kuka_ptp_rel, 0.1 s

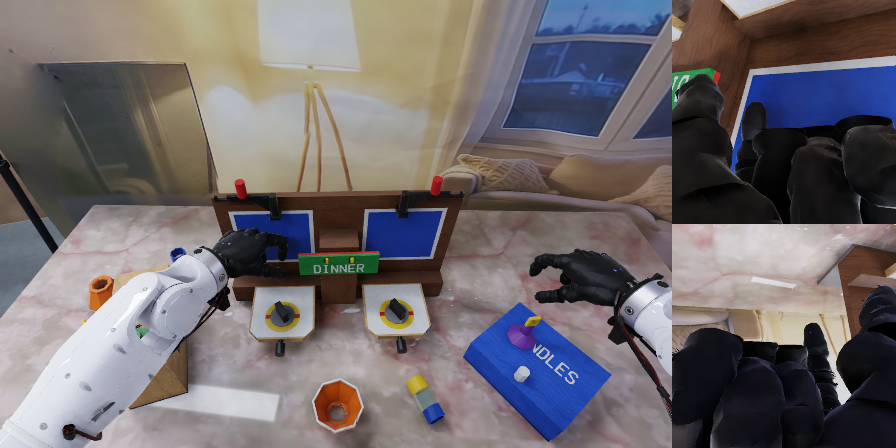R joints -43 -12 10 -83 -9 -15 -22, 498 -372 176, 16 71 -69, -98 17 -4, 31, tips -17 -129 180, -14 -172 183, -18 -134 104, -4 -136 98, 14 -135 95. L joints 75 -58 -65 -91 44 -4 -13, 535 110 168, 5 -87 -49, 100 5 0, 23, tips 12 137 194, 12 170 182, 1 131 108, 14 131 99, 30 132 94. Camera 84 -9 723, 71 2 -70, 3 -100 0

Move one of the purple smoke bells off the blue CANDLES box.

R: PTP_REL {A1 -1.51, A2 2.14, A3 -0.63, A4 -4.26, A5 2.43, A6 5.13, A7 -2.34}
R: GRIP(33.2)
L: GRIP(25.2)
